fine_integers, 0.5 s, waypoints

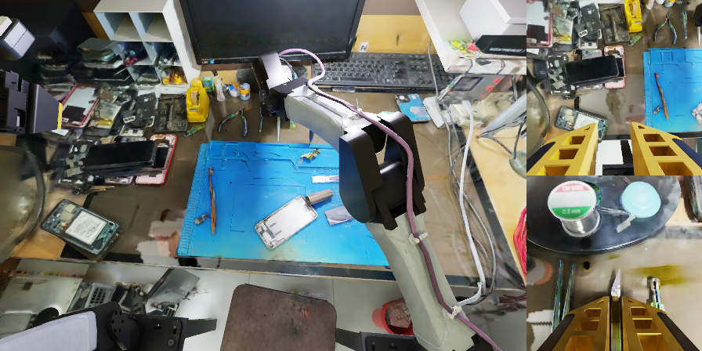R 593 8 13, 70 -1 -72, 0 -100 2, 7. L 273 331 294, 46 -1 -89, -1 -100 1, 25. Camera 59 3 546, 48 6 -87, 7 -100 -3
59271,808,1342,28986,164,11783,684,27334,33052,29383,30391,-42,7489,2451

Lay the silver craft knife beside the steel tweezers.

59402,1314,1081,29041,1,11997,336,27335,33040,29394,30386,-59,7494,2486
